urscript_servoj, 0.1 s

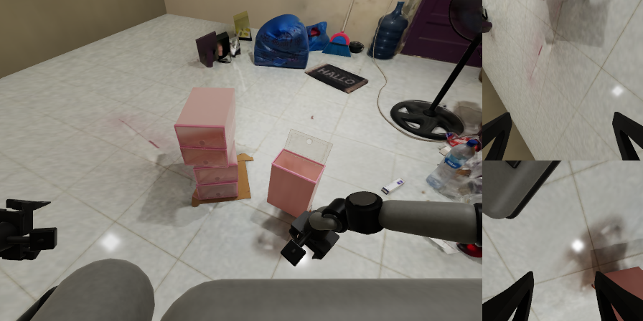R joints -33 53 -75 -113 -41 14 -60, 343 -112 418, -5 7 -100, 73 68 1, 53. L joints 42 61 50 -90 -30 -45 -27, 370 557 514, 74 -9 -67, -66 7 -75, 89. Torso joints 320. Base. Camera 65 60 1047, 69 0 -72, 0 -100 -1
servoj([-0.5806, 0.9282, -1.3103, -1.9666, -0.7180, 0.2426, -1.0391]) # right
rq_move(105) # right
servoj([0.7340, 1.0610, 0.8777, -1.5631, -0.5283, -0.7768, -0.4645]) # left
rq_move(2) # left
set_torso([0.320])
set_base([0.000, 0.000, 0.0000])

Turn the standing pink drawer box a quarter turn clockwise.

servoj([-0.5806, 0.9276, -1.3103, -1.9666, -0.7180, 0.2404, -1.0424]) # right
rq_move(102) # right
rq_move(0) # left
set_base([0.009, -0.004, 0.0000])
